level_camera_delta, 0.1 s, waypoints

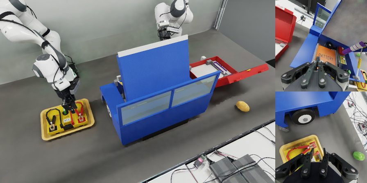R -386 889 722, 26 94 -21, 0 -22 -97, 37. L 202 762 1100, 15 68 -72, -74 -40 -54, 0. Camera 1077, 0 71 70, 100 0 0

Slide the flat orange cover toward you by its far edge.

R489520489508485507501 L497515456518508491499
